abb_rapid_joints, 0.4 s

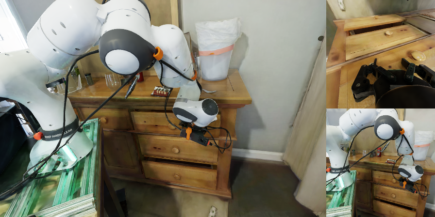R joints -38 66 35 -110 21 160 -88, 557 97 -213, 5 65 -76, -76 52 39, 87. Camera 224 -584 354, 24 85 -47, 94 -32 -11
MoveAbsJ [-37.9,65.6,34.7,-110.4,21.0,159.9,-87.7], vmax, fine, tool0;
g_MoveTo 87.0;

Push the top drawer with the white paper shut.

MoveAbsJ [-37.0,69.4,36.6,-105.5,22.0,158.3,-86.7], vmax, fine, tool0;
g_MoveTo 87.4;
